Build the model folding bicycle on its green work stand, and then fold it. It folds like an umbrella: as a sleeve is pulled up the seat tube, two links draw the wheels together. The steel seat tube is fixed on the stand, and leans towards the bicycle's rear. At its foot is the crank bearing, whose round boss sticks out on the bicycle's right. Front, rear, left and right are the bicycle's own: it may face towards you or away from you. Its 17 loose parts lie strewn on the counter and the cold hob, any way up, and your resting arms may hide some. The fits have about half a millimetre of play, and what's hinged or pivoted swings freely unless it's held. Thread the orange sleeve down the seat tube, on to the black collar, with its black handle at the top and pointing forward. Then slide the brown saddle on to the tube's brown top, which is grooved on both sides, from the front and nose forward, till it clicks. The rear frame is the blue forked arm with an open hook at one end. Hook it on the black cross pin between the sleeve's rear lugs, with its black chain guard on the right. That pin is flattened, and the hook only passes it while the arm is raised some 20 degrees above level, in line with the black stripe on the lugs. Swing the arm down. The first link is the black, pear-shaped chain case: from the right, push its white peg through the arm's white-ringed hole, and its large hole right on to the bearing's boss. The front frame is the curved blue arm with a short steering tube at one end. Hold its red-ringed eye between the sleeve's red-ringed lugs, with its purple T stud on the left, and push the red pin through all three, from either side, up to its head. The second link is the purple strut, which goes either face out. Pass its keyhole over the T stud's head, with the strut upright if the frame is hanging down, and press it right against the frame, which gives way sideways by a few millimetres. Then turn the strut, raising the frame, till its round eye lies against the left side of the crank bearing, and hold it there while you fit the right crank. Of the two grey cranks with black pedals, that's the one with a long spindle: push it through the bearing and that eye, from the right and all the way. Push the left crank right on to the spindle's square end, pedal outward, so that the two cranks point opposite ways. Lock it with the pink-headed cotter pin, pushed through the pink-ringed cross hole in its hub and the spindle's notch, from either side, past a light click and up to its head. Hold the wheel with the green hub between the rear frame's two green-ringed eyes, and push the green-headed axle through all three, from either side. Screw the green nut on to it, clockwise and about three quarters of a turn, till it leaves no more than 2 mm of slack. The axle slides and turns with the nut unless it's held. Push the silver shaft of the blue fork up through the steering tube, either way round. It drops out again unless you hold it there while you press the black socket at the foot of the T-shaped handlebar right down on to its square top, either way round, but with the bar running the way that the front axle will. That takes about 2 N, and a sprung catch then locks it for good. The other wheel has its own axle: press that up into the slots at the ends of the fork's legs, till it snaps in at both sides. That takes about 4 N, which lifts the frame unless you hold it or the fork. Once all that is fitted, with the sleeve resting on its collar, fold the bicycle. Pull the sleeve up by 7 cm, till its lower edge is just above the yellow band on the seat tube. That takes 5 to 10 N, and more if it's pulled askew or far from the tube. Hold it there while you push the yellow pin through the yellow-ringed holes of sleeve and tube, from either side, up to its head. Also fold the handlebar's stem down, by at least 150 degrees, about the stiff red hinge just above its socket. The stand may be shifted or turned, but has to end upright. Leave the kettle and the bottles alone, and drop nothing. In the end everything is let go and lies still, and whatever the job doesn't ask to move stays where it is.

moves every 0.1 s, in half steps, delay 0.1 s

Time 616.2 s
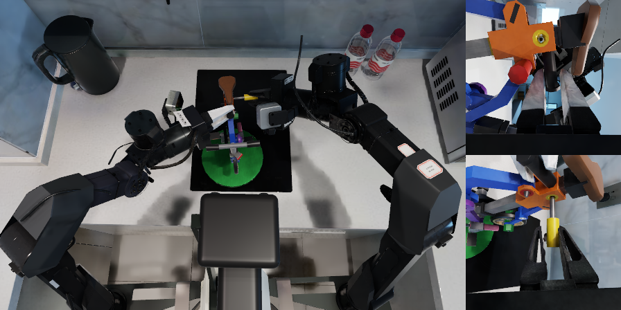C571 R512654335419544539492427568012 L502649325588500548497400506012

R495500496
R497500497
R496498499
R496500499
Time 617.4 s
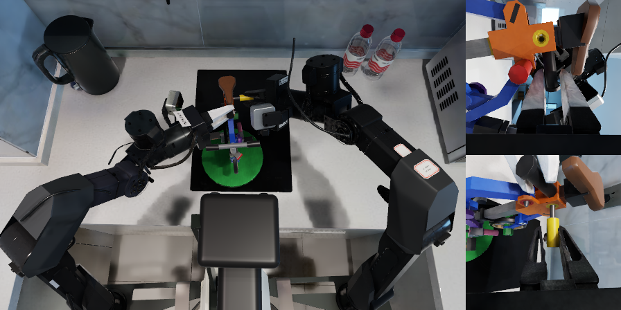C571 R509654335420545540493427568012 L502649325588500548497400506012

R480500498
R480502498
R485500500
R490500499
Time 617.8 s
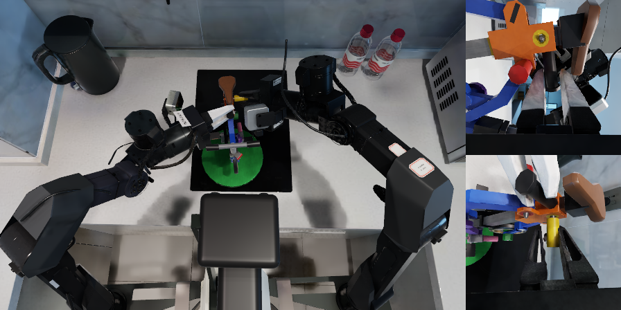C571 R507654335420545540493427568012 L502649325588500548497400506012

R494500500
R496500501
R496500501
R496502501
R496500501
R496500501
R496502501
R496500501
R496500501
R496500501
R496502501
R496500501
R496500501
R496500501
R496500501
R496500501
R496500499
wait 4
L495490503503500499514
L492482504505498497506
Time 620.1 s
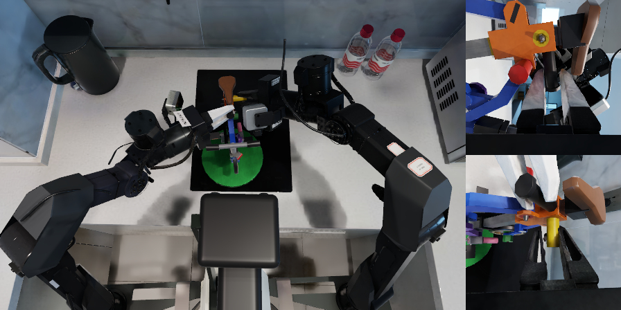C571 R506654335420545540492427568012 L502649325588500548497400506013

L492484504
L493486502
L486488498
L481488494
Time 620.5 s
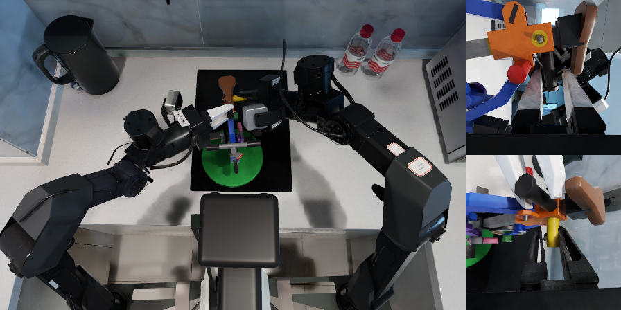C571 R506654335420545540492427568012 L502649325588500548497400506018

L465486491
L454484487
L440482491
L436482497
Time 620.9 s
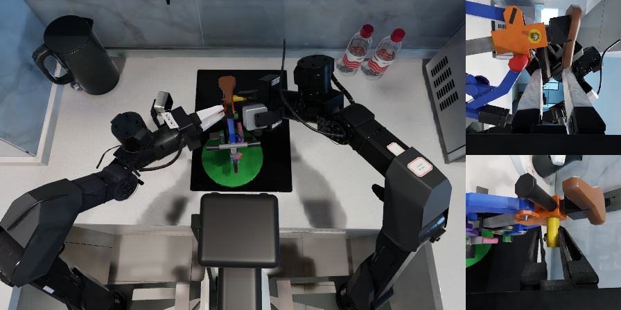C571 R506654335420545540492427568012 L495648323588499548496400505018

L445494508496500499489
L460506515492504499489
L478528516485506501495
L490540518480508502500
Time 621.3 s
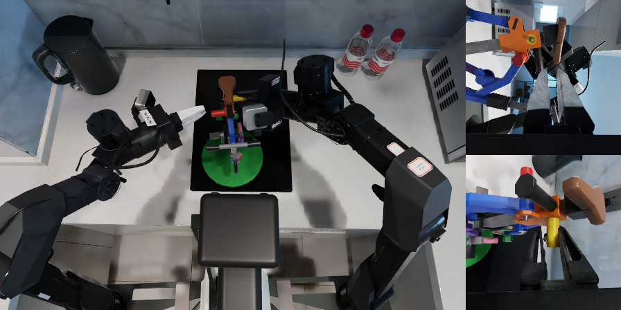C571 R506654335420545540492427568012 L487647324589500546496400508004

L500540515483506501500
L502536513487504500500
L502520507494504500500
L500510506
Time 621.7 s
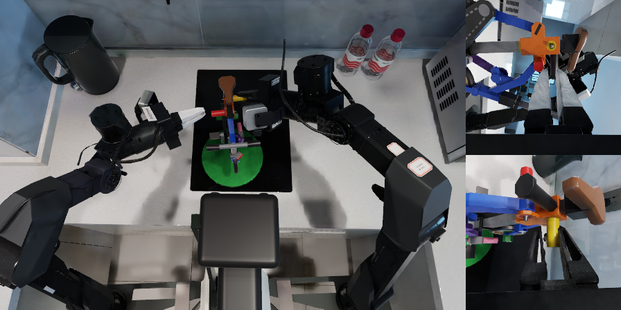C571 R506654335420545540492427568012 L486653326591504542497402518003

L499502504
hold
hold
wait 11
L503504499500500500496
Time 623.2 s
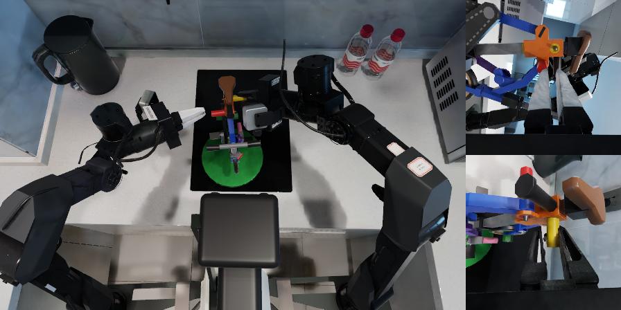C571 R506654335420545540492427568012 L486654326591505541497402518003

L505508497
L508512496
L511516493
L513512493
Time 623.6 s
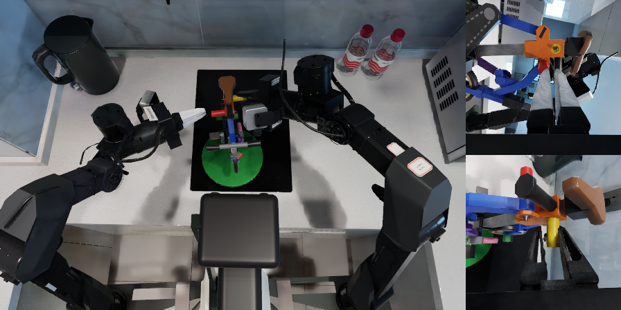C571 R506654335420545540492427568012 L487655326591504542496402518000

L514506496
L511500499
L511500499
L511498499
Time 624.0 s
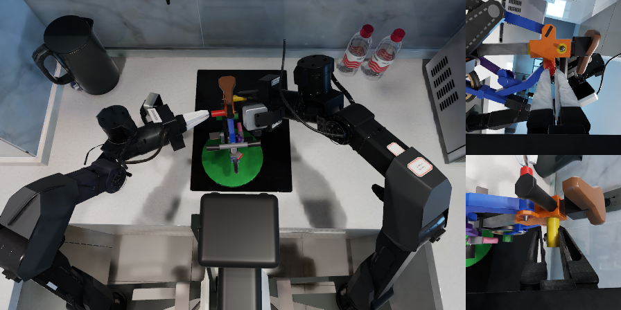C571 R506654335420545540492427568012 L488656326591505541497402518000

L511498497
L509500497
L509500499
L509500499
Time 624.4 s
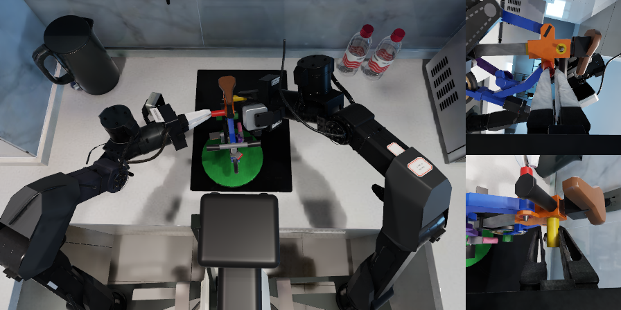C571 R506654335420545540492427568012 L489656326591504541496402518000

L509502499
L509502497
L509502497
L500500500
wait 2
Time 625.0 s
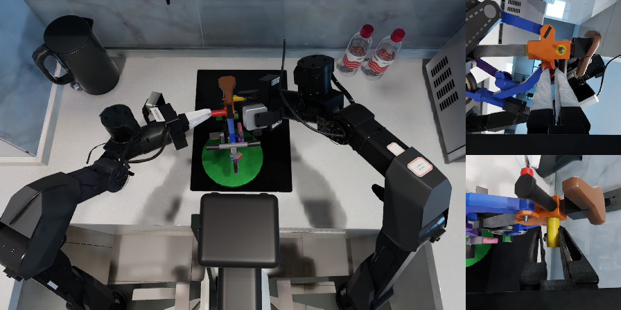C571 R506654335420545540492427568012 L489656327591505542496402518000

hold
hold
R498500499 L497500497
R500500500 L489498494500498500500
R500500500500500500518 L481498486495498496500
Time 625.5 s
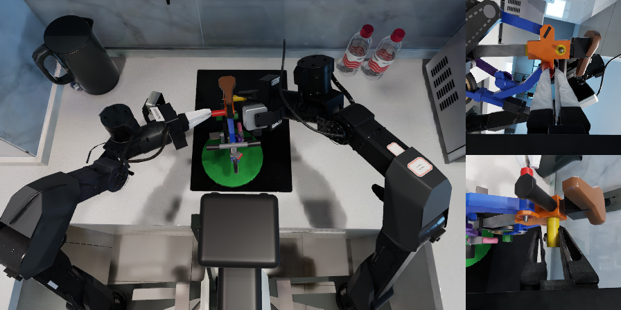C571 R506654335420545540492427568012 L489656326591505541497402519000

R500500500500500500518 L476496478490500493500
R502504501500500500514 L484490464472502483500
R510506503 L495490456456502473500
R515512507 L516492444440504464529
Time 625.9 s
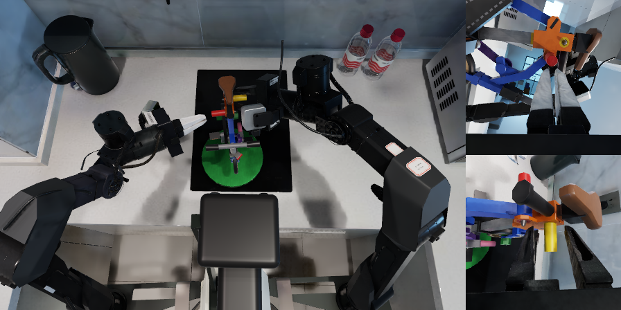C571 R505653335419543539493426567029 L487656322591503541488407535000

R519514512 L531494436427508458529
R539522523494510498500 L536496434423510459521
R559528531490516497500 L534494433423512459500
R594530528479530500500 L528494439436510465500
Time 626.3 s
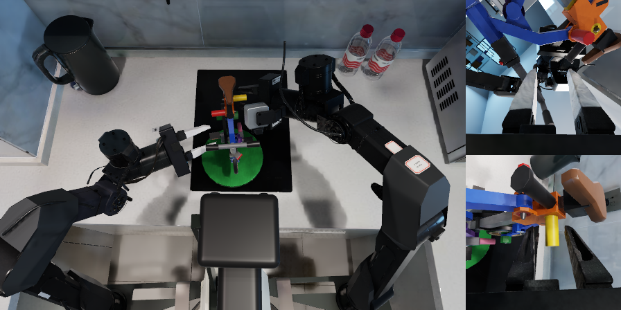C571 R507655337419543540494427568029 L492656311593497536468446578028

R619528523469544505500 L520494450448510473500
R646522504463562509500 L513494466467508483500
R659518489460572515500 L507494479484504491500
R661520467459578518500 L502496488493500496500
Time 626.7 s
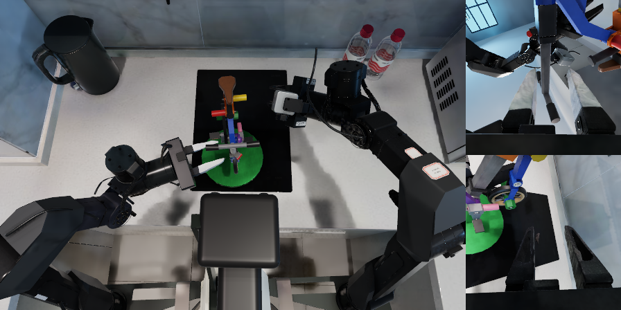C571 R528661340431550553524446581029 L496655304594493533467480592029

R661524456460582521500 L501496492
R654532438465584525500 L499494496
R649534428469586526500 L497494497
R630536420475580526500 L497496497
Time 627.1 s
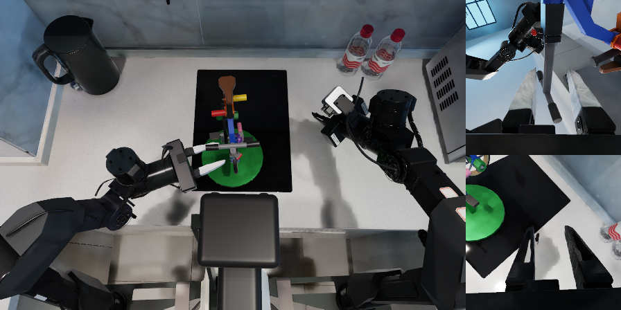C571 R557666332457557570574478563029 L496656303594493533467482593029

R616536419480576523500 L499496497
R586530433486558519500 L499496497
R563524447492544512500 L499496497
R535512469496524505500 L499496497
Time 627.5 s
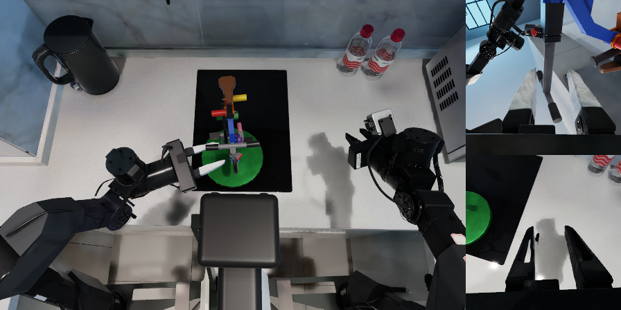C571 R576672319480561577597499525029 L496655303594493533467482593029

R516508482496508499500 L499496497
R511502493 L499496497
R510502495 L499496497
R510502495
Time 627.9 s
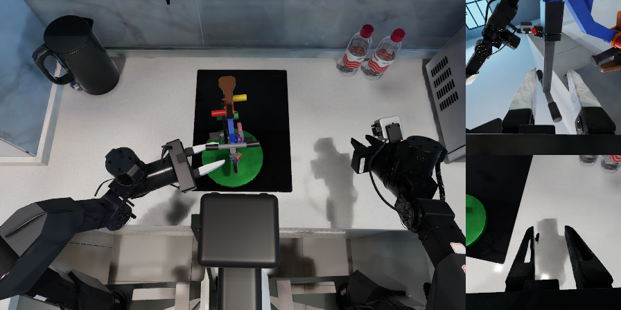C571 R578673317484561578598501519029 L496655303594493533466482593029

R508502494
R508502494
R508502494
R508502494
R508502494
R506500495
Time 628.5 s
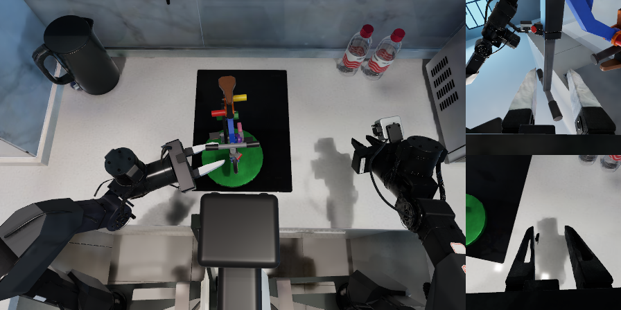C571 R578674316485562577598501519029 L496655302594493533466482592029

R503500497
hold
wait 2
L510500503
L517500507
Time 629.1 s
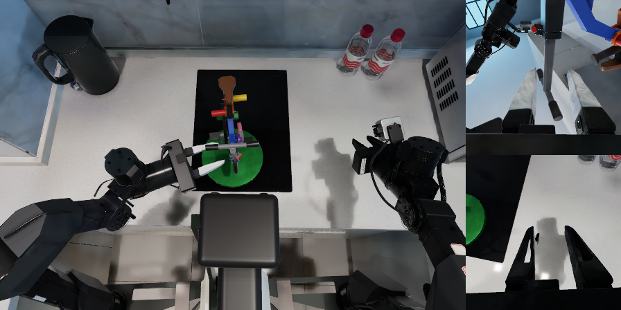C571 R579673316485562577598501518029 L496655302594493533466482592029

L532500512
L543502516
L542504513
L534504511
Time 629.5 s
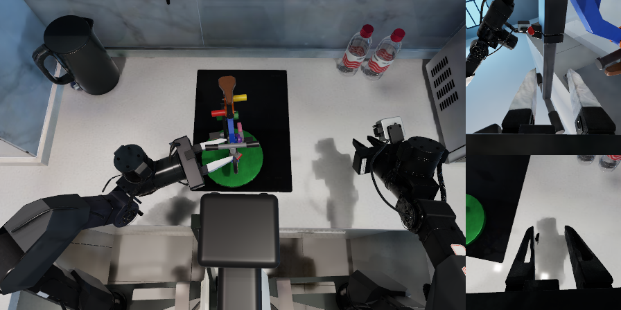C571 R579673316485562577598501518029 L501653304594492533466482592029

L518504508498502499481
L510504503498502499481
L503504503500500500489
L503504503
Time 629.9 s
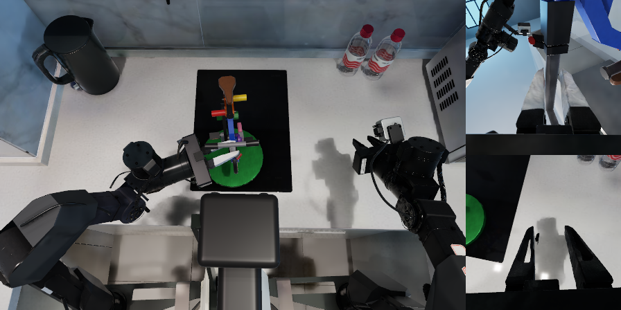C571 R579673316485562577598500518029 L504654305594492533466483593012

L503504503
L504504501
L501504503
L502504501
L501504503
L501502503
L501502503
L501504503
L501504503
L501504503
L501504503
L501504503
L501504503
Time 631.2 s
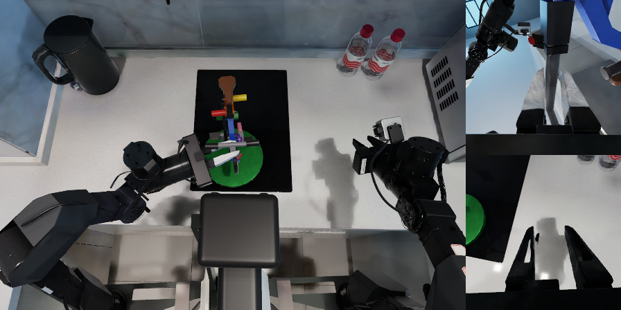C571 R579673316485562577598500518029 L505654305594492533466483592012

L502504501
L504502499506500502500
L505500497513500504500
L509500492527500508500
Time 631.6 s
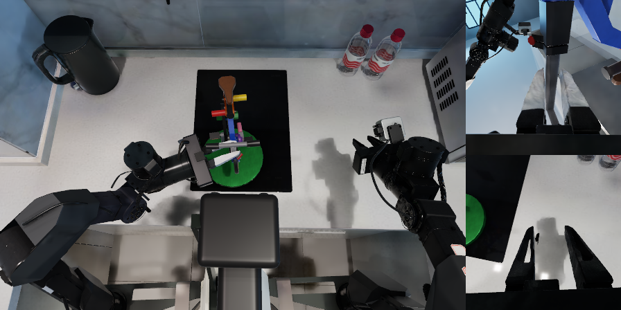C571 R579673316485562577598500518029 L505654305594491532467480592012

L510500488539498510500
L511502485546494513500
L510500482552492514500
L509504480552492514500
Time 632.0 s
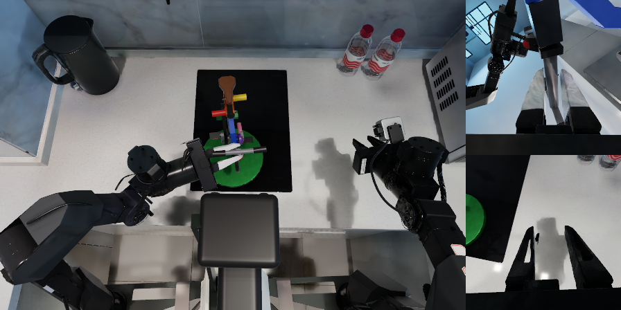C571 R579673316485562577598500518029 L507654303594490532467451581012

L509506478552492514500
L510508476551494516500
L508512475550498516500
L504516474549506518500
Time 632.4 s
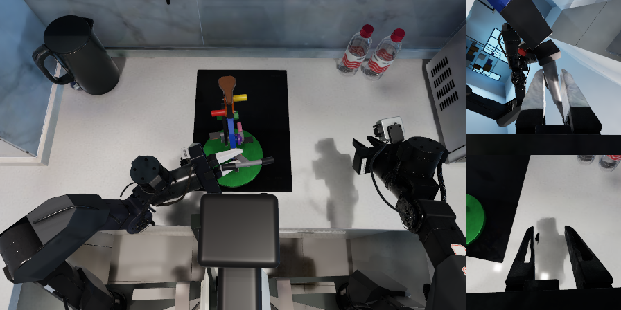C571 R579673316485562577598500518029 L508654300593487535469421553013

L504518474548512520500
L499516477548516520500
L495514482549516518500
L494516486547516517500
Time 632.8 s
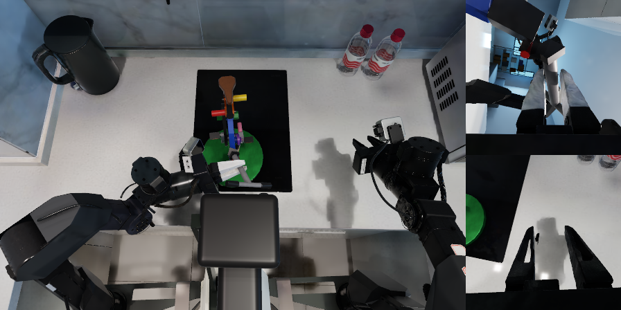C571 R579673316485562577598500518029 L509657295597489522484403521011

L493518489547514517500
L494522492550512516500
L495524494550508516500
L496524499548502513500
